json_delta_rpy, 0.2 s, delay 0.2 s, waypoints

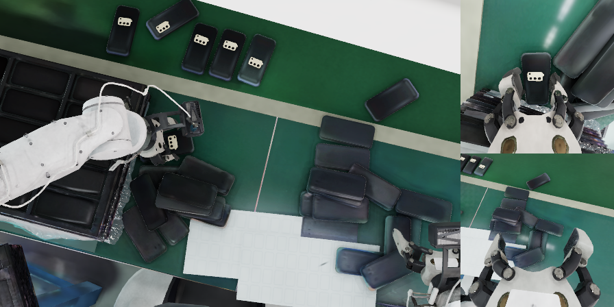R 354 -349 163, 78 22 -58, 27 -96 0, 120. L 418 181 15, 16 -33 -93, -90 -43 0, 53. Camera 237 2 1148, 17 4 -99, 24 -97 0

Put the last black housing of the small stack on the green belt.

{"left": {"position": {"x": 22.7, "y": -8.3, "z": 17.4}, "rotation": {"roll": -0.3, "pitch": -0.3, "yaw": 0.1}, "grip": 0.39}}
